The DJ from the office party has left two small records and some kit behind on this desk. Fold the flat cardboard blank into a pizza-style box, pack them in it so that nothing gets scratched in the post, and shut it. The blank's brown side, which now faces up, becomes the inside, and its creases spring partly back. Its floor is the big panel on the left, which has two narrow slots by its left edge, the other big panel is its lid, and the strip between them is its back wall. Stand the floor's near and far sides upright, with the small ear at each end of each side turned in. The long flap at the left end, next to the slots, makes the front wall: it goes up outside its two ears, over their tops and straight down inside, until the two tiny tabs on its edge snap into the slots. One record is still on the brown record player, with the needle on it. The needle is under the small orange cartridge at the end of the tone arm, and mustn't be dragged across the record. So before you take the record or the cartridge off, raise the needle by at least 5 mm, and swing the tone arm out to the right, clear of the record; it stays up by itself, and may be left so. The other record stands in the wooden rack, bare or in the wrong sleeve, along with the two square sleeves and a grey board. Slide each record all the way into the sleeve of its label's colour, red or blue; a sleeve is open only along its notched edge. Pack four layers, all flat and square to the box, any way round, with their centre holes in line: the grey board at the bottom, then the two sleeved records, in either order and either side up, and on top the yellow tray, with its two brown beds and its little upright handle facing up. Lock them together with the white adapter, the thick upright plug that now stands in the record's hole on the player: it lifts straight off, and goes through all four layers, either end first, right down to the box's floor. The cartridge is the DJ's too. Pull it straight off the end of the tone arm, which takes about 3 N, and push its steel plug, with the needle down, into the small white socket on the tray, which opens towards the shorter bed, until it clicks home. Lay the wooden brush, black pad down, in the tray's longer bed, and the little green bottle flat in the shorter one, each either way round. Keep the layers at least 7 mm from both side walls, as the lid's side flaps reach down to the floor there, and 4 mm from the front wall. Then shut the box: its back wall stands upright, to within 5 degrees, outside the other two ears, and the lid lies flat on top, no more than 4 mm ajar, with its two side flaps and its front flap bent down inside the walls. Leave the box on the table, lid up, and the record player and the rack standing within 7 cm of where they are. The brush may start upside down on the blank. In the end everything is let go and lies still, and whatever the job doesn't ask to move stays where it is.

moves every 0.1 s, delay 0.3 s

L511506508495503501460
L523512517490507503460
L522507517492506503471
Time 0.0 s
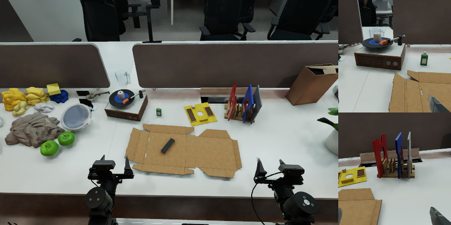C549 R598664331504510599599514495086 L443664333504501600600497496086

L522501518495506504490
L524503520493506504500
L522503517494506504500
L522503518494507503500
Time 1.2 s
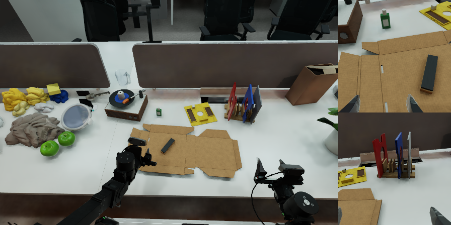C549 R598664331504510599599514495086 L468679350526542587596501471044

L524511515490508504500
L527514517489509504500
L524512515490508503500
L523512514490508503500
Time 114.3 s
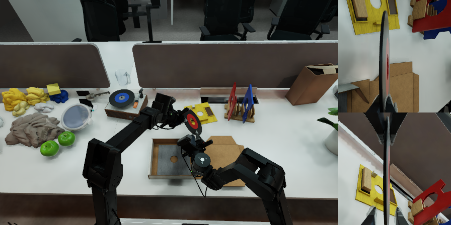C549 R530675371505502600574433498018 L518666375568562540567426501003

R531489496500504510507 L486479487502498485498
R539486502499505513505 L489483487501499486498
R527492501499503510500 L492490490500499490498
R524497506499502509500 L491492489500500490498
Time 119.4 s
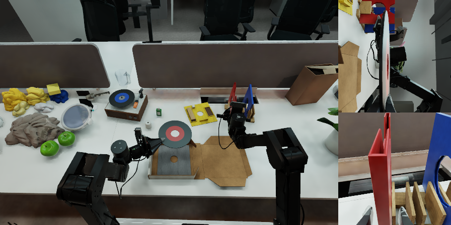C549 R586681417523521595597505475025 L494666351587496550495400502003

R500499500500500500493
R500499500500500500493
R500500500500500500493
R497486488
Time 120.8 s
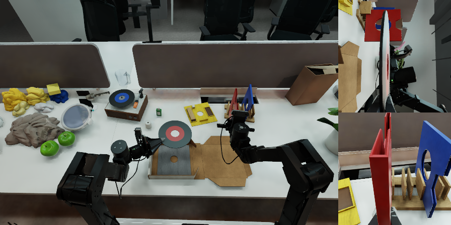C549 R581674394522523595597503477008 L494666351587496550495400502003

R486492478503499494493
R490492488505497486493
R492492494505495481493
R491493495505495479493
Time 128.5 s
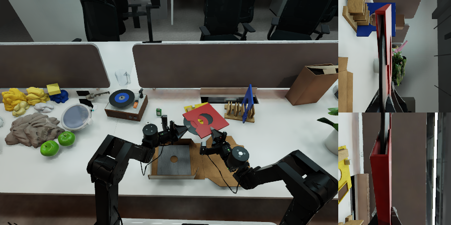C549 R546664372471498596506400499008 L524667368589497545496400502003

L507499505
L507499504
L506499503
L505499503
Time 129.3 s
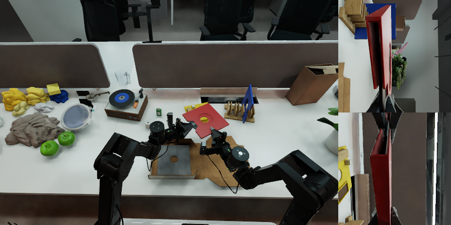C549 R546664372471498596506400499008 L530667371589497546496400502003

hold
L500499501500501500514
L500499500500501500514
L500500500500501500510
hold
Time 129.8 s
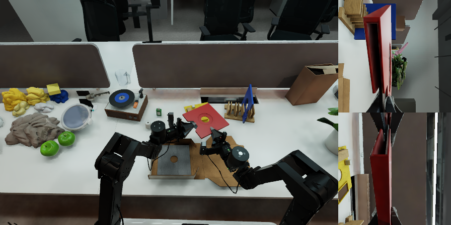C549 R546664372471498596506400499008 L530667372589497546496400502004

hold
hold
hold
L492500496
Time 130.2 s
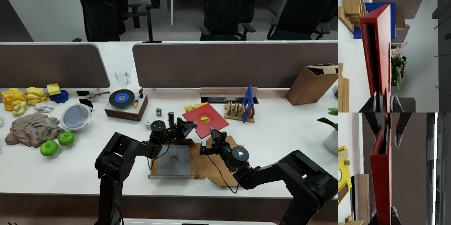C549 R546664372471498596506400499008 L531666372589497545496400502014

L485500493
L481499491
L481495491
R495502496500495500493 L475490489
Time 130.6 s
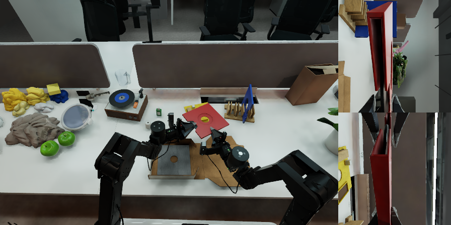C549 R546664372471498596506400499008 L530668370590498545497400503014

R491503492500491499493 L468486488
R488503489500487500493 L464483489
R492501492501491500493 L476489492
R491500491501489501493 L476491491499501502500
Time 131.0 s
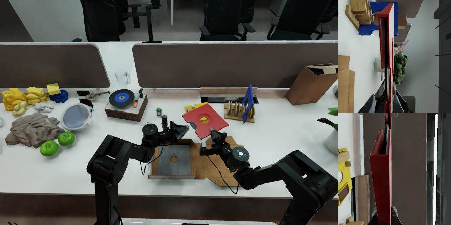C549 R545665371468498595505400500008 L521667367589498545497400503014

R488501489501487501493 L471491489498501504500
R488502489501487500493 L472490489499501504500
R486503487501485500493 L477495492497502511500
R485504485501482500493 L481498492495504517500
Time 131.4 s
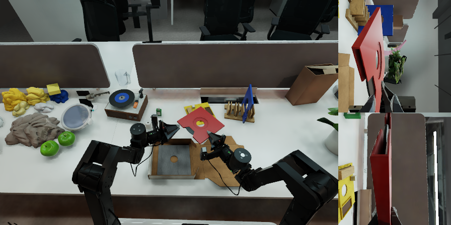C549 R541666367455499589505400501008 L510662364589498545497400502014

R482505482501479500493 L482498491494506521540
R481505481501479500493 L480502490493505522540
R481505481501479500493 L479504488492506522540
R481505481501479500493 L479503487493506522533
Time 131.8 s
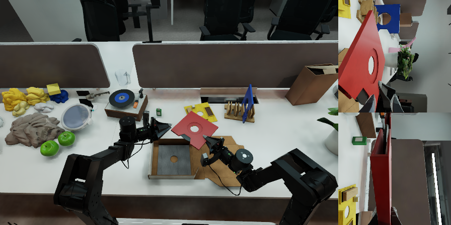C549 R535668362438499578505400502008 L501657362590512542512401504021

R482504481501479500493 L478503487493505523521
R482505481501479500493 L479503486493505523508
R483505482501480500493 L479504484493505523500
R483506481501480500493 L480505481492505522500
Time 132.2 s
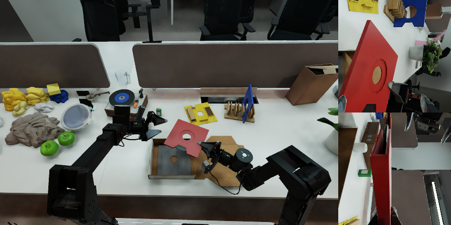C549 R528670355420499559504400503008 L492655360586538535538408508074

R483506481501479500493 L486507478492505522500
R483507481501479499493 L492510476492505522500
R489505487500486499493 L501512477493505523500
R496504493499494499493 L506513479493505522500
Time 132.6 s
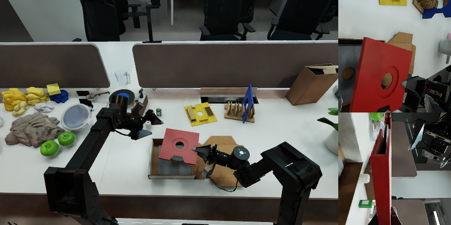C549 R520672348407498537504400503008 L485655356574562528562422510079

R500503498 L509514482493504522500
R500502500 L509514483493503522500
R500502500 L509514484493503523500
R500502500 L508514484493502523500
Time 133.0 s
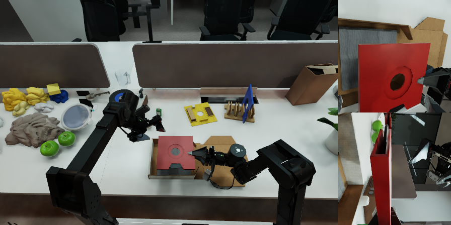C549 R517673344403497522503400502008 L485657349556581518581442509079

L502510489495500515500
L500509490495500513500
L500508492496500514500
L503510490496501515500
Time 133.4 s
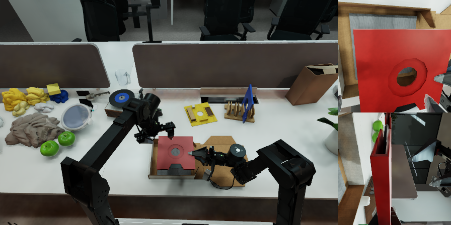C549 R517673344403498522503400503008 L490661344534593510594465505079

L500506491496500510500
L496506494497499508500
L495507496497500509500
L496509496497500510500
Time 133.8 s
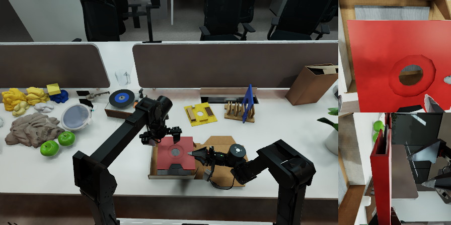C549 R517674344402498522503400503008 L492664342521598506598479504079

L497509495497501510500
L496508496497500510500
L495506497498500508500
L495503496498499505500
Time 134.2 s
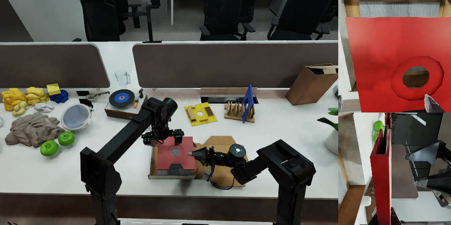C549 R517674344402498522503400503008 L492666341512599504599488503079

L495500496499499503500
L496500497499499503500
L496500497499499503500
L496500497499498503500
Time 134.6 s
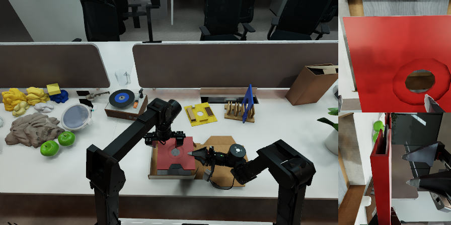C549 R517674344402498522503400503008 L492668341506600503600493501079

L497501497
L498500499
hold
hold
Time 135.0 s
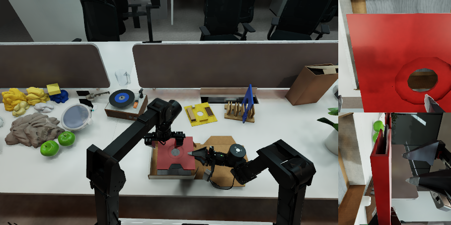C549 R517674344402498522503400503008 L491668341505600502600495502079

hold
hold
L500509500
L500517500500499499500
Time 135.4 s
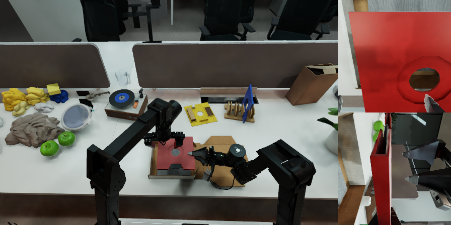C549 R517674344403498522503400503008 L491668340504600502600496503079

L501521501
L502518503
L503512502
L503507502
L502502501
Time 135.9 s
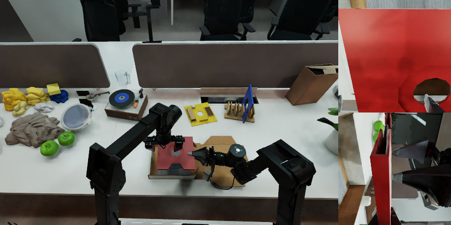C549 R517674344403498522503400503008 L491674340503600501600497503079

hold
L501499500501500498460
L502498500501500498460
L502498500500500498460
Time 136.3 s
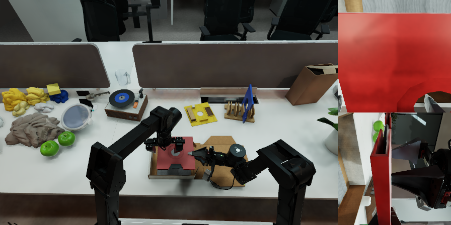C549 R517674344403498522503400503008 L491677340503600502600497503079

L502499501500500499460
L502499500500500499460
L502499500500500499460
R500501500500500500523
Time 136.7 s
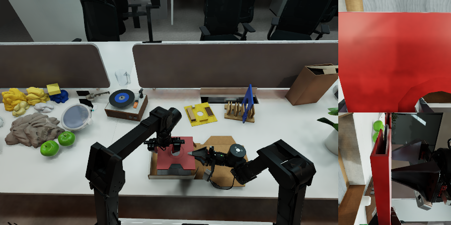C549 R517673344403498522503400503008 L491677340503600502600497503061

R500501500500500500523
R500501500500500500518
hold
hold
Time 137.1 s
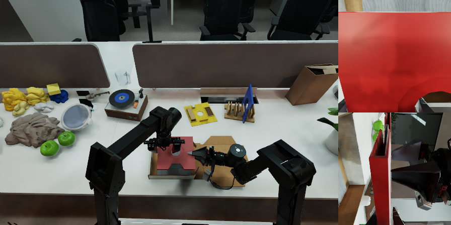C549 R517673344403498522503400503019 L491677340504600502600496503061

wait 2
R510500499
R519499497
R524497495
R524495493
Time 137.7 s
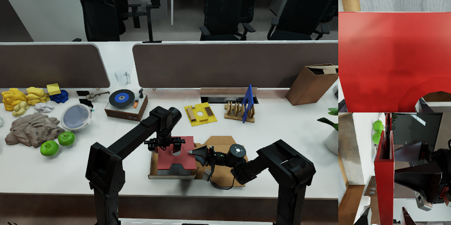C549 R517674344403498522503400503030 L492677340505600502600495503061

R515485495496504504500 L497513506
R506474497491509507500 L495527513
R501477500492508506500 L496525512
R503479504490510507500 L498528509
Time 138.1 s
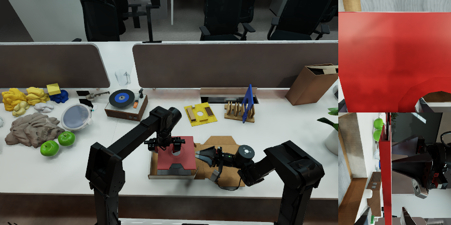C549 R525673343403498524503400504030 L492677340505600502600495504061

R506478506487512508500 L498532509
R504481505489510506500 L499527506
R511486510488511506500 L500513503
R517490514486512507500 L501502501
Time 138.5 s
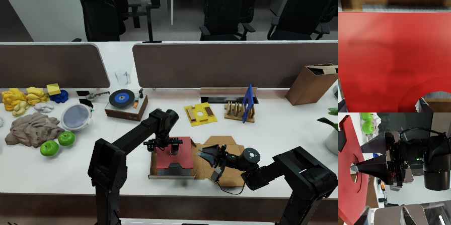C549 R527664343407493535512402513030 L490687344504600502600496505061

R522490518486514509500 L501502500
R520494517487513508500 L500502499
R517496514489510507500 L500502499
R510498509492506504500 L500502499
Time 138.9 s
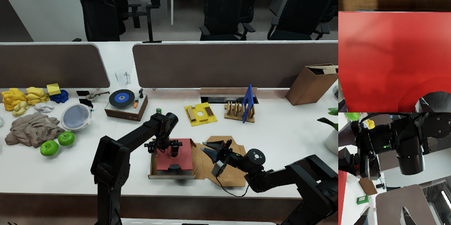C549 R531658347413491549523405523030 L490691345504600502600496505061

R509499507494505504500
R509500507494505504500
R509499507495505504500
R508498506495505503500
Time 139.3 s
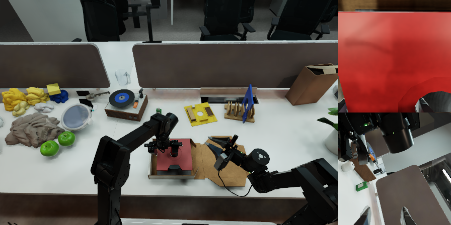C549 R537657352420491560532410530030 L490691345504600502600496504061

R508498506496505503500
R508500506495505503500
R508501506495504503500
R506500504496503502500
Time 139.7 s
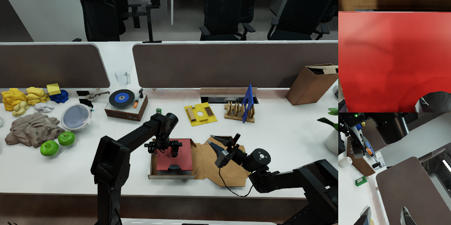C549 R540657354424491564537413532030 L489692345504600502600496504061

R503500502
hold
hold
hold
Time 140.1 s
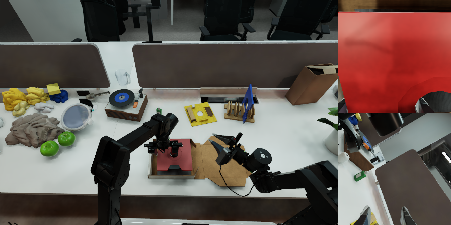C549 R542657355427492568541415534030 L490692345504600502600496504061

R510499508494506504500
R520498516490511507500
R527498521487515509500
R527499522485515510500
R526499521485515510500
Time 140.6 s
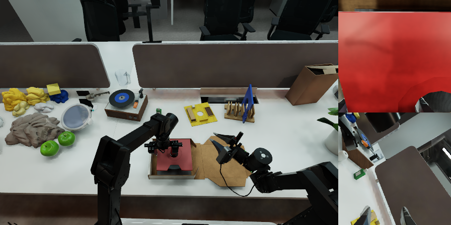C549 R544657357430493571545418536030 L490692345504600502600496504061

R526499521485515510500
R527499521485516510500
R527499522485516510500
R527500521485516510500
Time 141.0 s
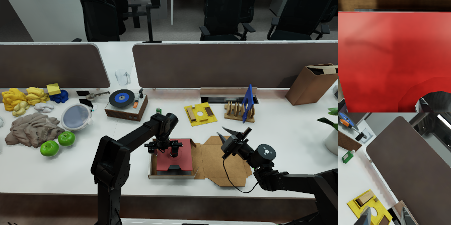C549 R554656365446499584561430539030 L490692345504600502600496504061

R527500520486515510500
R527499520486515511500
R527499520486515511500
R527499520485515510500
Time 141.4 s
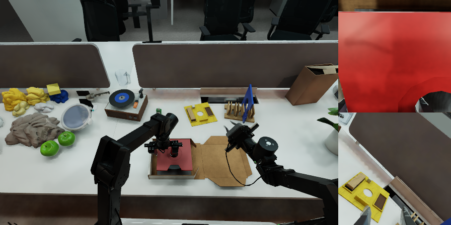C549 R565656372463510592576445536030 L490692345504600502600496504061

R527500520485515510500
R526500519485516510500
R526501519485516510500
R526502518485516510500
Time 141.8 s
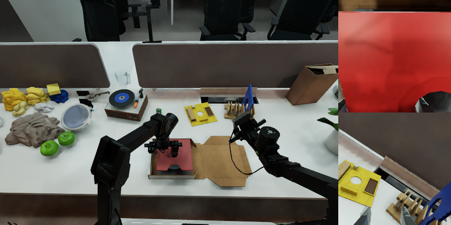C549 R575656380479522595588461528030 L490692345504600502600496504061

R527502518485515510500
R527502518485515510500
R527502518485515511500
R526503518485516511500
